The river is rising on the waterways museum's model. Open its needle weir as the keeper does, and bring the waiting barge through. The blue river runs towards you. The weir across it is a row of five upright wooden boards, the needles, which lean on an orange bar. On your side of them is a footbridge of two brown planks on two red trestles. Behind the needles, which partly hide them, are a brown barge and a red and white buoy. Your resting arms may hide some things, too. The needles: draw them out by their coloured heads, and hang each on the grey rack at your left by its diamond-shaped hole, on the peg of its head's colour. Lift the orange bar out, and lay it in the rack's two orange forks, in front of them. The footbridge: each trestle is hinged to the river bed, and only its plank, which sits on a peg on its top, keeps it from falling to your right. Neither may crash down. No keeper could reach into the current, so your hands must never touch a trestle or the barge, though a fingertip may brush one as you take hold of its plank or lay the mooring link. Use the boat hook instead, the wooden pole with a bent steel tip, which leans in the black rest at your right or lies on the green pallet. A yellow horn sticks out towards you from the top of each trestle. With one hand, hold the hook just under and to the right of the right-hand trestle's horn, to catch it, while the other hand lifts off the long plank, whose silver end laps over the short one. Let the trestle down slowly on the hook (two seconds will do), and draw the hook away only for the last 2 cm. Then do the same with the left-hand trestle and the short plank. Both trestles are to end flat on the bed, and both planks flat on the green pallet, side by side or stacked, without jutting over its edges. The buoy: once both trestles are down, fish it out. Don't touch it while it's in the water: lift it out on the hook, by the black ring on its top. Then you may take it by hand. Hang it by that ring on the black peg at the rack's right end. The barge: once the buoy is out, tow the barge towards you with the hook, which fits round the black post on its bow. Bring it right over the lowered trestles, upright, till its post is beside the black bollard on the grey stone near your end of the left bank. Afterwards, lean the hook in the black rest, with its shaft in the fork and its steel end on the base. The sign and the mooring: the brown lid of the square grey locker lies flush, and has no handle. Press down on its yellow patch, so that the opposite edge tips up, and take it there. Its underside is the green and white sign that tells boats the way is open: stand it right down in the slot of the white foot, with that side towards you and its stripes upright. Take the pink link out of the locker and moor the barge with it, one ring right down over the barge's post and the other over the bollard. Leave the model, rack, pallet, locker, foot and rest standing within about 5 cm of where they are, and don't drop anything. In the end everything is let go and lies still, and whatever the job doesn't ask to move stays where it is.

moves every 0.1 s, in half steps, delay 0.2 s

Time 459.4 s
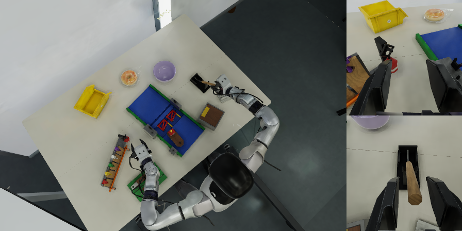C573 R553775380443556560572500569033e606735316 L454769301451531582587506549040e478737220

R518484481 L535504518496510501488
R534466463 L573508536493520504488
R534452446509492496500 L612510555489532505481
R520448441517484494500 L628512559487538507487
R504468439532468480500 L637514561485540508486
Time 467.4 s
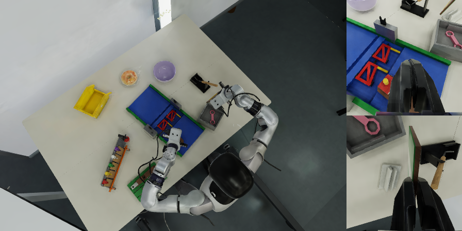C573 R562768363489597523443475578005e600733319 L502765314526547584596494473000e476738233

R570534540480530476496 L406450447510492475507
R543534539489516488496 L389448441510490475500
R519522526497504497496 L379444435510488473511
R507502519 L376444434512486472509
R499492511 L376446434510484473518
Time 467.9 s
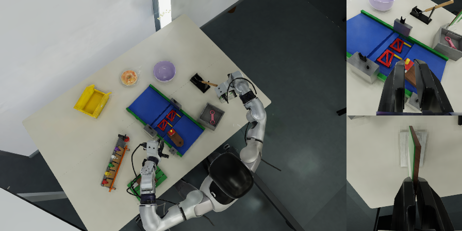C573 R576776371509599506459498591005e589732324 L479756298531538587594475478016e479730216

R490492509505498503496 L376450434508484475514
R488492509505498503496e498484500 L392462440505486478515
R490492509505498503496e498482500 L406472445502488483509
R494498501 L442484465501490489505
L466492480499492496500
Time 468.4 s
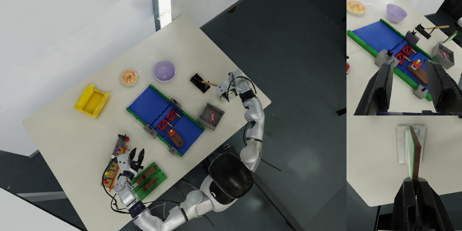C573 R576775372509599508458496591005e588731324 L458748287530529591590460483039e480728215

L485496489
R499496502 L488496493
R500496502 L491496496
L493494496
L493494498
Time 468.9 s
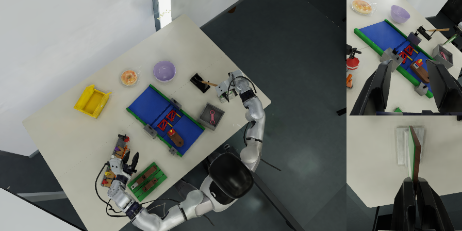C573 R576775372508599508458496591005e588730324 L456748285529529591590459484040e480728216

L495496497
L496496499
hold
hold
hold
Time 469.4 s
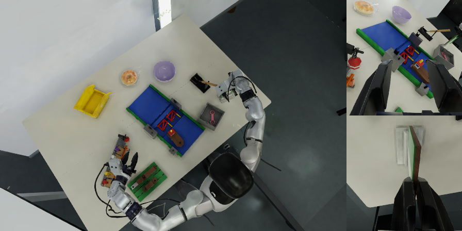C573 R576775372508599508458496591005e588730324 L455748285528529591590459485040e480728216

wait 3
R496508501
R494516501499498504495
R496516499
R495512497
R493506498
R496504499
R495504497
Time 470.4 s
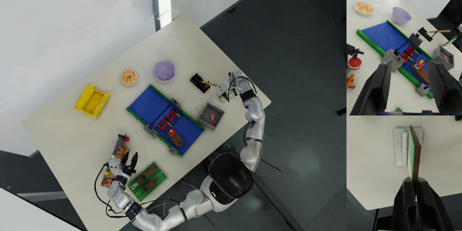C573 R576776372507599508458495591005e588731324 L455748285528529591590459485040e480728216

R495504497
R496504499
R500502500
hold
hold
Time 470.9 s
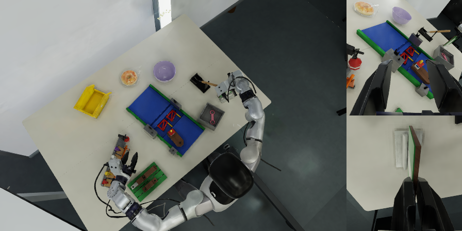C573 R575776372506599508458495590005e588731324 L455748285528529591590459485040e480728216

hold
R502506500
R502510500
R500512500
R498512500
R498518500
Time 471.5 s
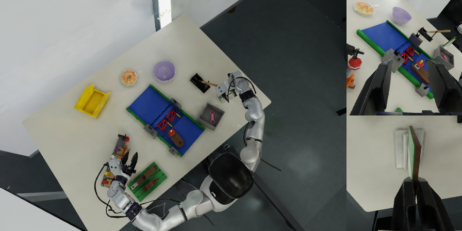C573 R576778372507599508457496590005e588732324 L455748285528529591590459485040e480728216

R496522499
R496524499
R496524501
R496516501
R500506500
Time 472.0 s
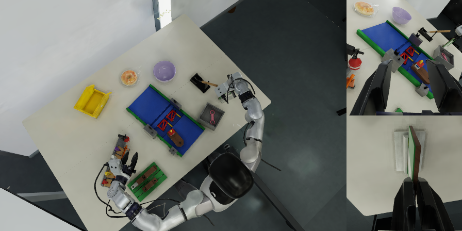C573 R575782372506599508457495590005e588733324 L455748285528529591590459485040e480728216

hold
hold
R500502500500500500523
R500500500500500500523
R488480493500500500517
R476460487
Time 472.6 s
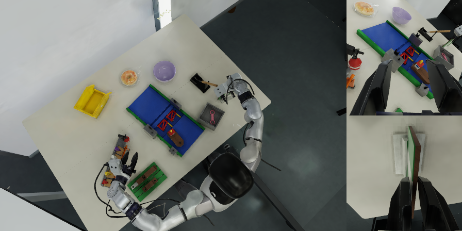C573 R575783372506599508457495590024e587733324 L455748285528529591590459485040e480728216

R451456475
R432462467
R427472456499488502500
R430478449499478504500e503474497
R448490439496450509500e529474491
